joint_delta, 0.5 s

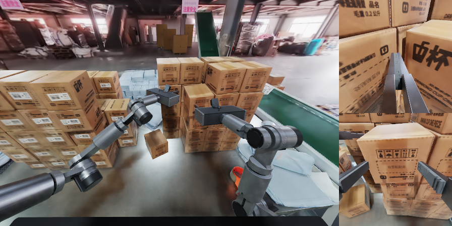R joints 138 -107 -97 -116 -12 92 -4, 616 -171 454, 95 12 -30, 13 -99 0, 76. L joints -137 -104 136 -75 -2 39 -24, 777 -47 452, 77 -62 -18, -63 -78 1, 0. Torso joints 651. Base. Head 0 36. Camera 141 -1 754, 81 0 -58, 0 -100 0

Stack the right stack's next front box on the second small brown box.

R500507504525508476505501 L479475492572500460504500 B500500500
